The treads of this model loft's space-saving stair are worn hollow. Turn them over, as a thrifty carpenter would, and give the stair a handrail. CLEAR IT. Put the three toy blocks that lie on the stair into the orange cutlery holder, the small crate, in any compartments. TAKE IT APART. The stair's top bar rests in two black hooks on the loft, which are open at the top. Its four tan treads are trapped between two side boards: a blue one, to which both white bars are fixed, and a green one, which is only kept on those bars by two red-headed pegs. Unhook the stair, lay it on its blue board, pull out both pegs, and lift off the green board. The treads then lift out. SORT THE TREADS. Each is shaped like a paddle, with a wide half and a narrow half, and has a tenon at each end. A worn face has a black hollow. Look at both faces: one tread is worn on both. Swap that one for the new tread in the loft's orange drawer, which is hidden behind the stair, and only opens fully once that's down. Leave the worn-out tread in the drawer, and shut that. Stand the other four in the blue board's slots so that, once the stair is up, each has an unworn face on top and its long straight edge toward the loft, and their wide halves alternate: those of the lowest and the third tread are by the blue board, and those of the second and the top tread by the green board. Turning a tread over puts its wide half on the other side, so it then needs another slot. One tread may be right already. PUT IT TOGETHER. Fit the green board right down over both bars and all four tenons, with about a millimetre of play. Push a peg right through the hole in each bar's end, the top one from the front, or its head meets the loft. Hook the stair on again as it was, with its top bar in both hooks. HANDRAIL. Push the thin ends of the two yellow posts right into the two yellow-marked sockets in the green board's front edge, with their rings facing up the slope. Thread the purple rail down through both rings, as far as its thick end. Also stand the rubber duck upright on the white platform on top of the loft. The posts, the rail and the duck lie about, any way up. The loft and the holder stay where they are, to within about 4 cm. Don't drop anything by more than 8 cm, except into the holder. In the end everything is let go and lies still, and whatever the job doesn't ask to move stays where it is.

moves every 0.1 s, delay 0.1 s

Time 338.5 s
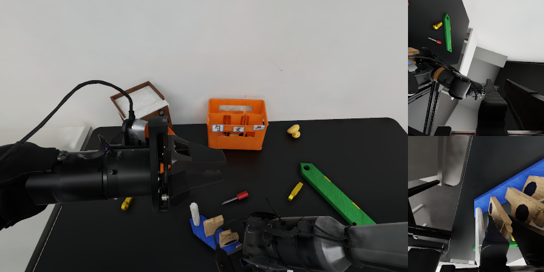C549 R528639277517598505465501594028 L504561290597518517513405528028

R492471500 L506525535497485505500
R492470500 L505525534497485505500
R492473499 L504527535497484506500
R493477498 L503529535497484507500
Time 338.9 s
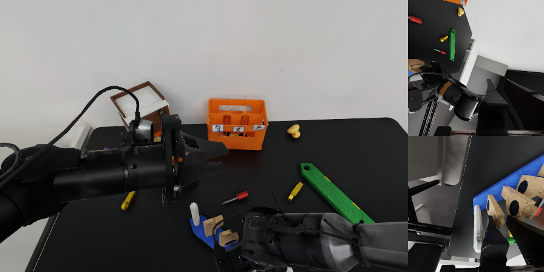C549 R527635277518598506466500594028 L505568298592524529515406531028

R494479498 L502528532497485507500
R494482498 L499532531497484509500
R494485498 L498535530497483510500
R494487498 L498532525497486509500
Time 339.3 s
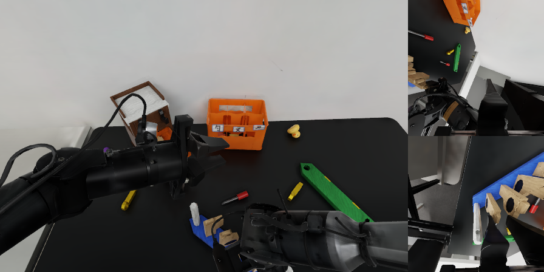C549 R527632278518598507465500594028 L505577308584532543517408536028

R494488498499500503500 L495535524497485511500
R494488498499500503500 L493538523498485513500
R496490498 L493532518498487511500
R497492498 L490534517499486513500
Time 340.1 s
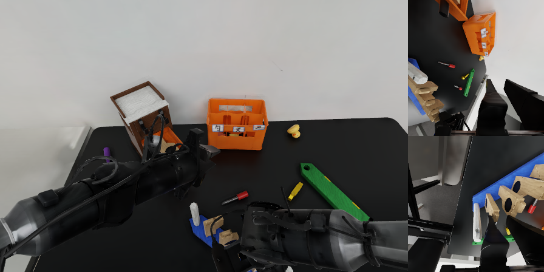C549 R526631277517598506465500594028 L501597319559552562529415544028

R497492498 L480536510501485520500
R497493498 L475536510503484521500
R497493499 L473532508504485522500
R497493498 L472530507504485522500
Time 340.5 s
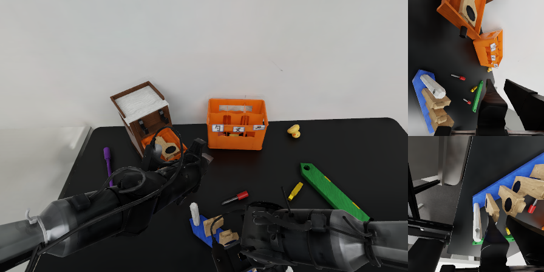C549 R526631277517598506465500594028 L496607321538561569539421548028

R497493498 L470529512506486521500
R497493498 L467530516507486520500
R497493498 L474522514506489514500
R497493498 L478521518509492512500
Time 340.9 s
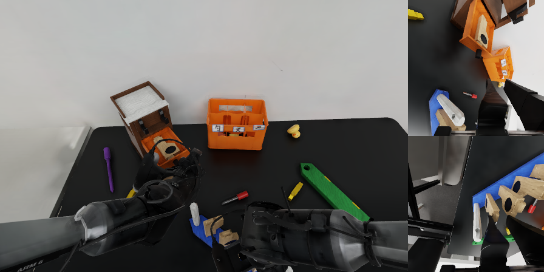C549 R526631277517598506465500594028 L486617325514564576548429551028

R497494499 L479522522511493512500
R498496500 L480522522512494510500
R499498500 L481521524512496509500
L482521527513497507500
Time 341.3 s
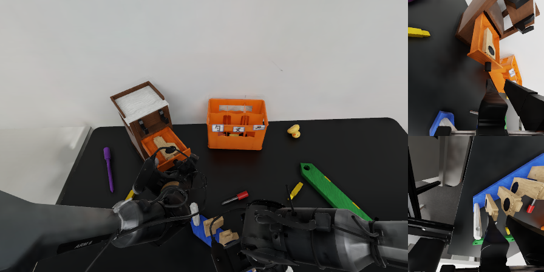C549 R526629277516599506465500594028 L481625330502558581554431548028

L483516527511498505500
L483509526508499503500
L482502526505500501500
L482499528504500500500
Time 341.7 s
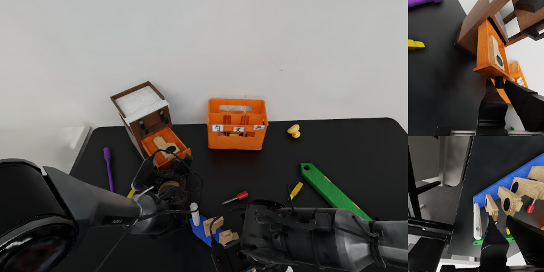C549 R526629277516599506465500594028 L475631338498552586557431544028

L482497529503500500500
L482497530
L482497531
L483497529
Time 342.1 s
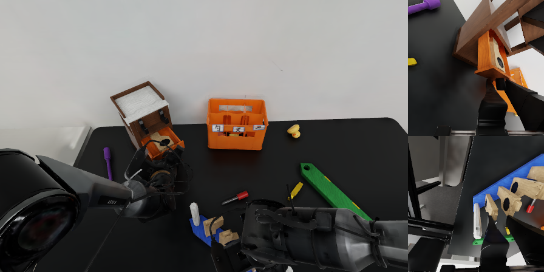C549 R525629277516599506465500594028 L469631346498551586558431543028

L488497522
L490497519
L492497518
L492497517503499499500
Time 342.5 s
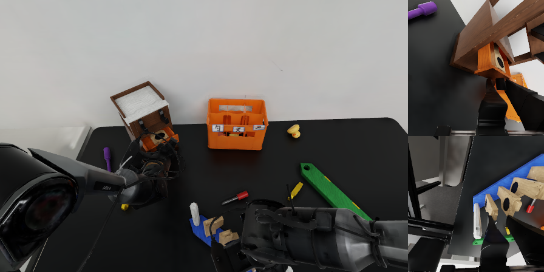C549 R525629277516599506465500594028 L464631352498551586558431543028

L494497515503499499500
L495497513
L495497512
L495497512
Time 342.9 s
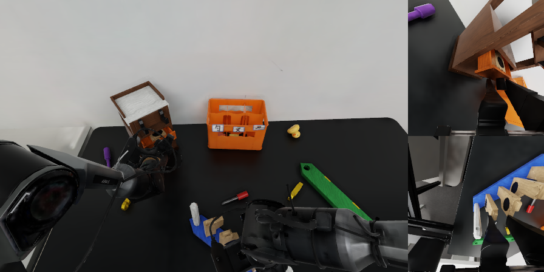C549 R525629277516599506465500594028 L462631355497551586558430543028

L495496512
L496497511
L496496511
L498496509
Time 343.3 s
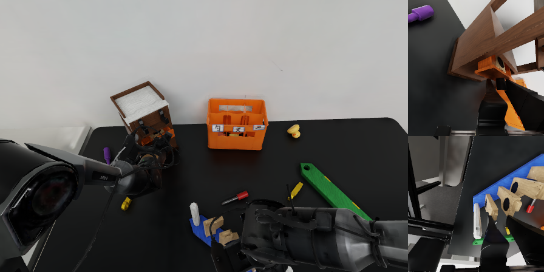C549 R525629277516599506465500594028 L461631357498551586558430543028

L499497507
L500497506
L500496505
L500496505
L500496505
L500496505
L500496505
L500496505
L500496505
L499496505
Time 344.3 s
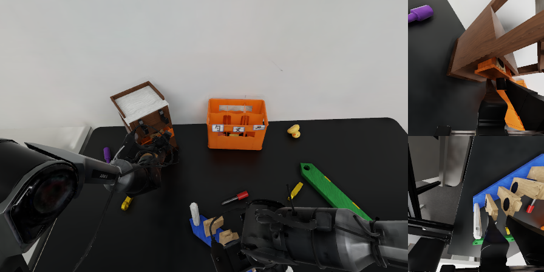C549 R525629277516599506465500594028 L460631358498551586557430543028

L499497504
L499497503
L499497503
L499497502
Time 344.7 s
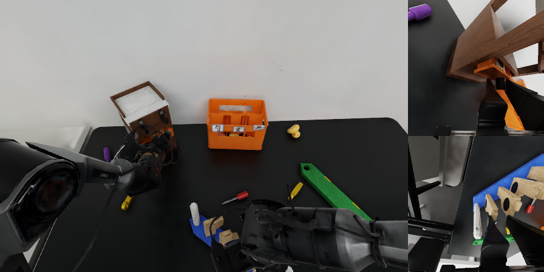C549 R525629277516599506465500594028 L460631358498551586557430543028

L499497502
L499497502
L499497502
L499497502
L499497502
L499497502
L499497502
L500498501
hold
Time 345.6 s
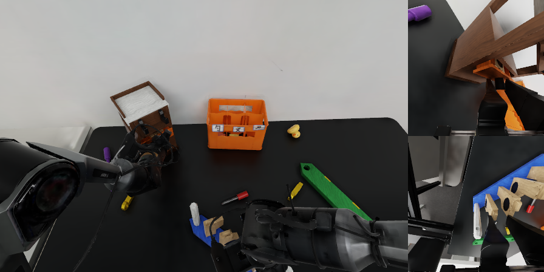C549 R525629277516599506465500594028 L460631359498550587557429542028

hold
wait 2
L500500501
L499500502
L497500504
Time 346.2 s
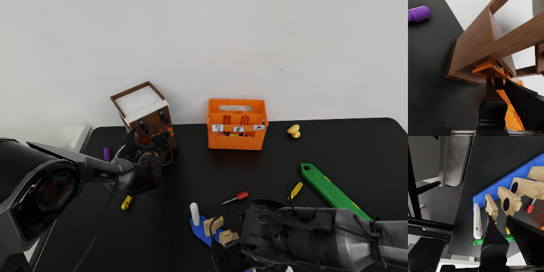C549 R525629277516599506465500594028 L460631359497549587557429542028

L495500506
L496501505
L497501504
L498502502
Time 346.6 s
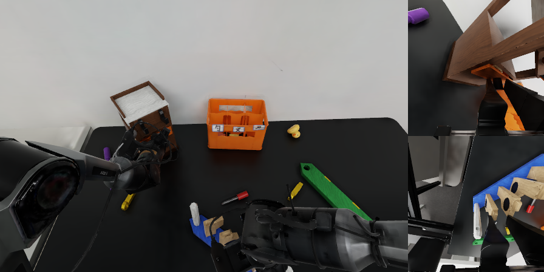C549 R525629277516599506465500594028 L459630361497548587557429541028

L497502502
L497501502
L497501502
L497501502
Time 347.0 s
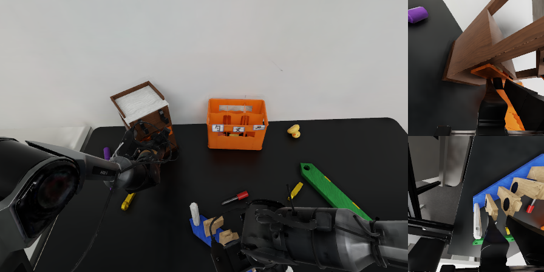C549 R525629277516599506465500594028 L460630361498549587557429541028

L497501501
L497501501
L497501501
L497501501
L497501501
L497501501
L497501501
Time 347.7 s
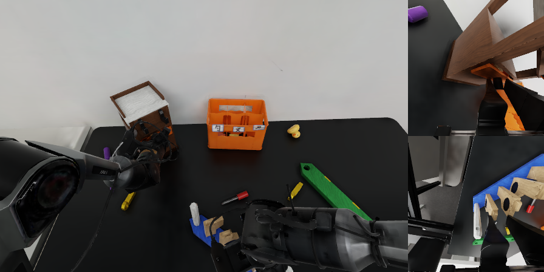C549 R525629277516599506465500594028 L460630361498549587557429541028

L497500500
L498500500
L498500500
L498501500
L498500500
L498500500
L498500500
L498500500
L498500500
R499496501500503501540 L498498495
R498493501499505502540 L499494490
R497485502498510506525 L498488479499500501500
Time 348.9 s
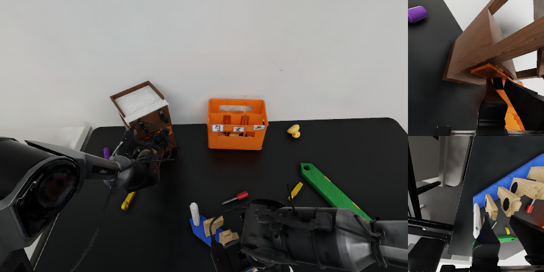C549 R525628277515599506466500594052 L459630361498549587557429541028

R497479503498515508506 L499483469498501502500
R498474506497519510500 L500486468495505506500
R498472507496521511500 L502493470492508509500
R505480516496522510500 L504502474488513512500
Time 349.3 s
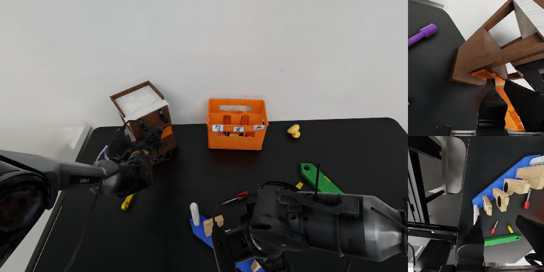C549 R524622278507600502479500598068 L456624355496549587559431542028

R511488523497523509500 L503507477486516514500
R519500530498522507500 L503509480486516514500
R523508532499520506500 L502508481488516513500
R524512529499517505500 L504507482490514510500
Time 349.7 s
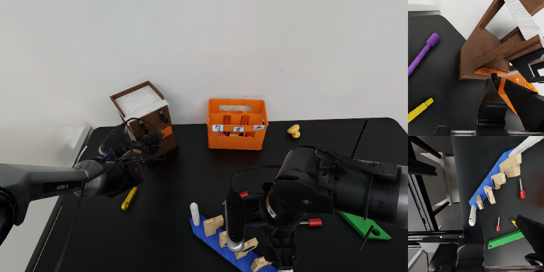C549 R528617285497600498504502600068 L455623351500558581574445539028

R526514528500516505500 L504505482490514509500
R528514528500516505500 L506505482490515509500
R527513526500515504500 L506505482491515508500
R529513525501515504500 L507504482492515508500
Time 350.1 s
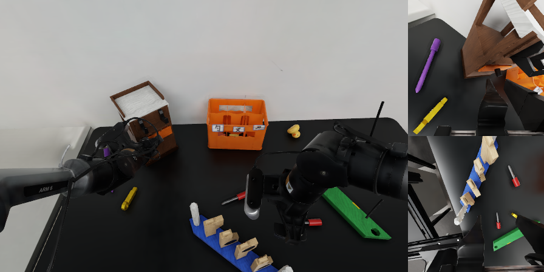C549 R536621295492600498522504597068 L454624348504565576584457533028

R532514524502516504500 L507502482492516508500
R530514521502515504500 L508502482493516508500
R532513520502515503500 L508501482493517507500
R535512520502516503500 L509500481493517506500
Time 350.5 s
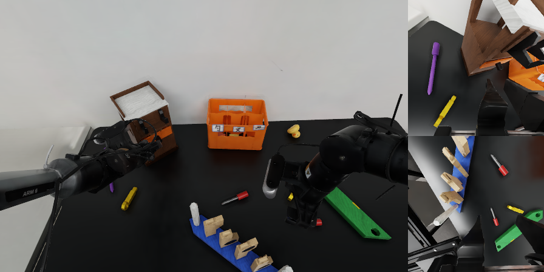C549 R546624302488599501539504592068 L453623344508570571592467522028

R533511517502515503500 L508500482494517506500
R536512515503516503500 L509499481494518507500
R538512514504516502500 L509498481495519507500
R535512512503515502500 L510498482495518506500
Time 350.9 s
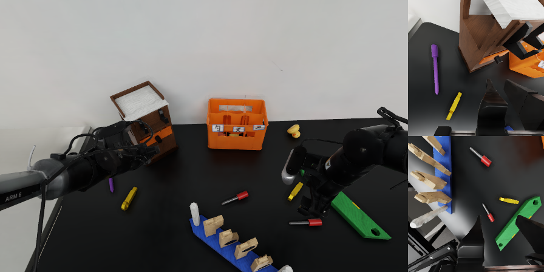C549 R557627308486599505554504584068 L453623341514575565596474510028

R537511510504516502500 L510497482496519506500
R539511508504517502500 L511496481496519505500
R537511506503515501500 L511495482497517504500
R538512508503515500500 L511495481497518503500
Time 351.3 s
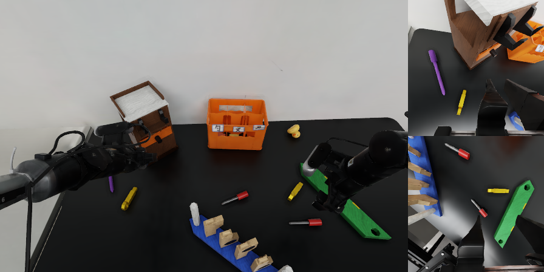C549 R569630311485598511568502573068 L453621337519578560598482492028

R539513509502515499500 L511495481497518503500
R538515509501514499500 L512495481497518503500
R537519509499513499500 L513494480498518503500
R537523511498512499500 L512493479498519503500
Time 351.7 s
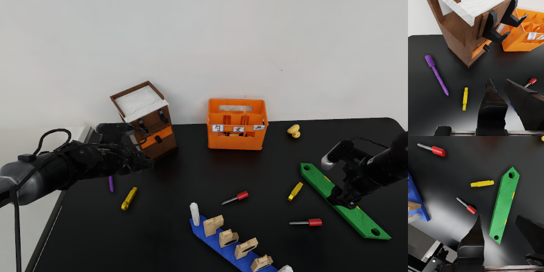C549 R581632315488598516579500562068 L454619333525580555596486477028

R534522512499511499500 L512493480498519503500
R528524514500509499500 L512492478499521503500
R523526514501507499500 L513491475500524504500
R514524511501504499500 L514490473501527504500
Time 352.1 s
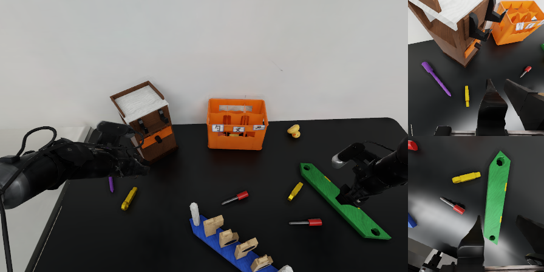C549 R590640317490598514585501553068 L455617329531581550591491459028

R508519508 L515489471501527503500
R504511505 L515488471501527503500
R503506503 L516487471502527502500
R503504502 L516486470503527502500
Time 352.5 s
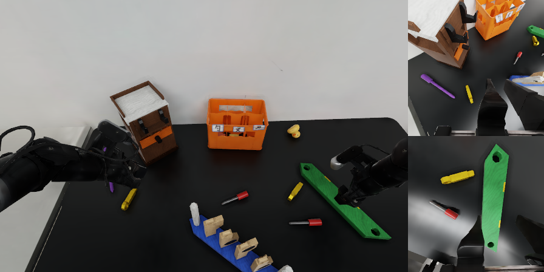C549 R592645319491598515586501551068 L456613322538581544577498437028

R503504501 L515486469503527501500
R503504501 L515486470504526501500
R503504501 L515488472503524500500
R503504501 L514490476502520499500
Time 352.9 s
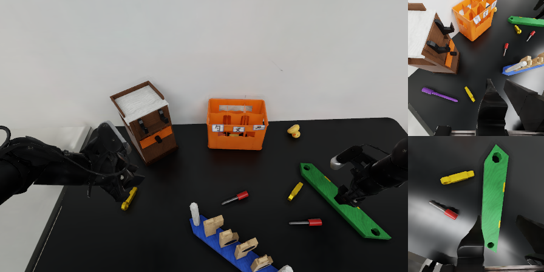C549 R592645320491598515586500551068 L457608315546581537558504419028

R503504501 L513491479502517498500
R502503500 L513492481502514498500
L513492483502512498500
L513493483501511498500
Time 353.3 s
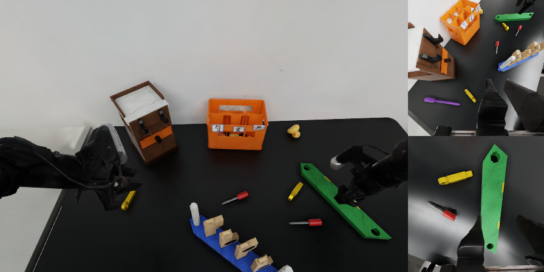C549 R593645320491598516586500551068 L458606311550580533545509411028

L512495484500510498500
L512495484500511498500
L512495484500511498500
L511495486499509497500
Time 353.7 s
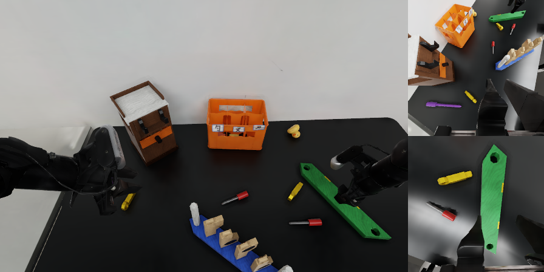C549 R593645320491598516586500551068 L459604309552579531538512408028

L510497488499506497500
L510498490498504497500
L510498491498503497500
L510499491498503497500
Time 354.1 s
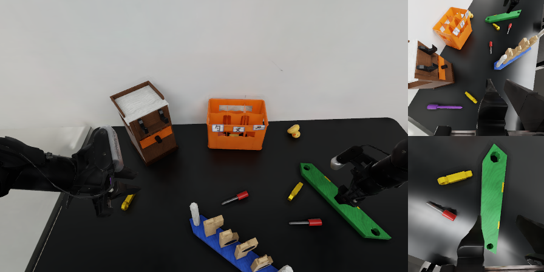C549 R593646320491598516586500551068 L459604308553579530534513407028

L510499491498503497500
L510499491498503497500
L510499491498503497500
L510499491498503497500
L509500492498503498500
L506501493498502499500
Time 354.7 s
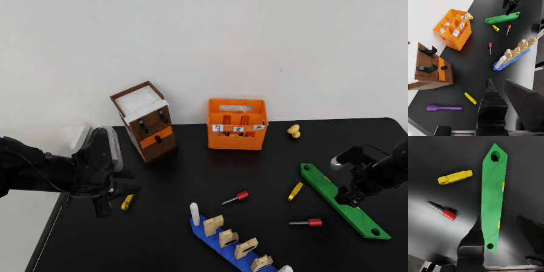C549 R593646320491598515586500551068 L460603307554578530534512407028

L504502495
L503502496
L503503496
L502503497
L502502497
L502502497
L502502497
L502502497
L502502497
L502502497
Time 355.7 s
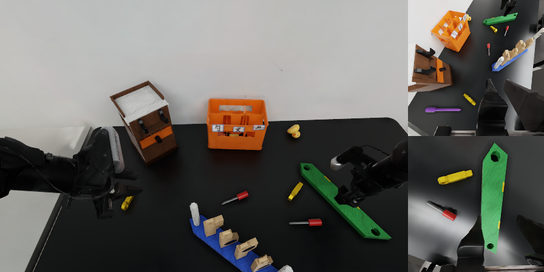C549 R593646320491598515586500551068 L461603307555578529533512406028

L501502498
L500502499
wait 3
R500502500
R499504501500501500500
R498506501
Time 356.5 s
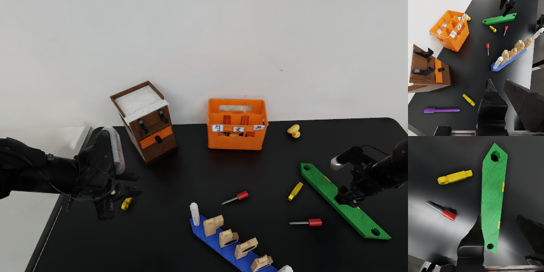C549 R593646320491598515586500550068 L461603306555578528532511406028

R497507501499501500500
R496508501
R496506501
R497505501500500500500
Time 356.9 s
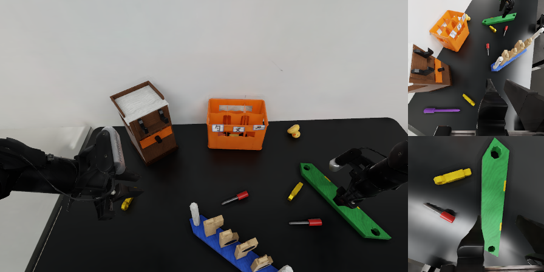C549 R593648320491599515587500549068 L461603306555578528532511406028

R496505501
R496504501
R496502501
R497501500
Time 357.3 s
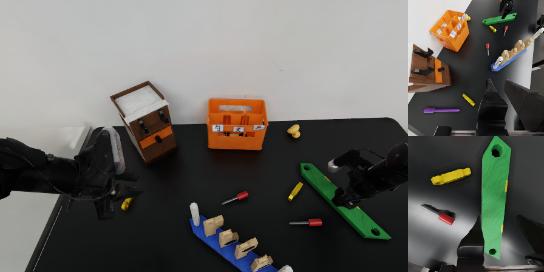C549 R593650320491599515587500548068 L461603306555578528532511406028

R497500500
R497500500
R497500500
R497500500
R497500500
R497500501
R497500501
R498499501
hold
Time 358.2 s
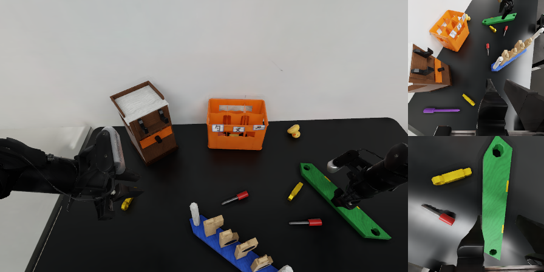C549 R592650320491599515587500549068 L461603306555578528532511406028

hold
R498502501
R497503501
R497507502
R497509502
R498508502
R498508501
